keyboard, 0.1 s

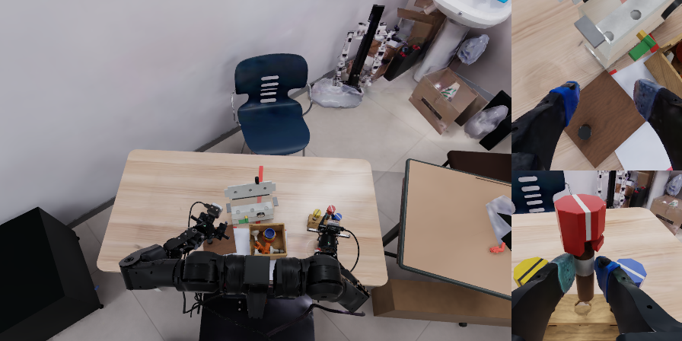R 308 1195 488, 18 12 98, 98 -1 -18, 16. L -131 1159 448, 35 71 61, 87 0 -50, 45. Camera 1324, 1 86 50, 100 -1 0

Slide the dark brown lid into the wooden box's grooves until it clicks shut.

R> f1 x14
